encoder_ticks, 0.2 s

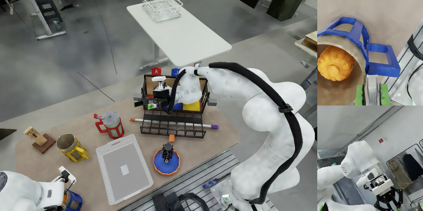R joints -18 14 26 -125 98 73 -101, 463 -86 326, -21 89 41, 77 41 -49, 83. L joints -11 -55 -3 -157 -3 103 48, 260 342 189, 0 0 -100, -86 -51 0, 17. Camera 21 49 943, 53 -27 -80, -45 -89 0
1839,2205,2339,622,3158,2875,894,83,1925,1425,2014,258,2016,3215,2596,17

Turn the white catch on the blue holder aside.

1839,2205,2340,622,3158,2875,894,83,1925,1425,2014,258,2016,3214,2596,34
